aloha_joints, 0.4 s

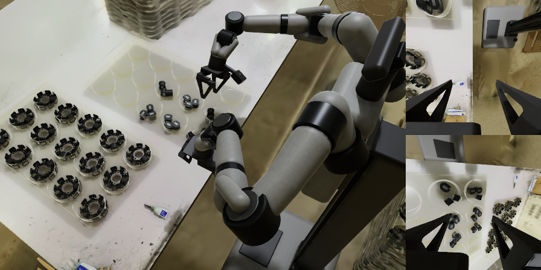R joints -37 43 -35 -91 -37 -64 -57, 440 -94 156, -2 50 -87, 6 87 49, 89. L joints -55 74 -74 -141 -5 57 -57, 312 182 160, 2 0 -100, -100 0 -2, 89. Camera 42 666 1110, 28 -50 -82, -87 -49 0
[-0.963, 1.289, -1.292, -2.466, -0.095, 0.995, -0.995, 0.99, -0.643, 0.754, -0.607, -1.596, -0.638, -1.123, -0.997, 0.99]

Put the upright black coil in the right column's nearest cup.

[-0.963, 1.289, -1.292, -2.466, -0.095, 0.995, -0.995, 0.99, -0.830, 0.673, -0.888, -1.475, -0.737, -1.127, -0.958, 0.99]
